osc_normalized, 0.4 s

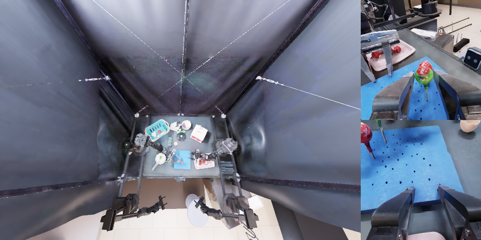R -101 -97 29, 15 88 -46, 99 -16 2, 31. L -153 25 94, -48 -87 -14, -86 49 -10, 26. Camera -252 44 1246, 44 -3 -90, 0 -100 3

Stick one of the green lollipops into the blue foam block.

[0.000, 0.000, 0.000, 0.000, 0.000, 0.000, 0.02, -0.001, -0.001, 0.004, 0.000, 0.000, 0.000, 0.71]
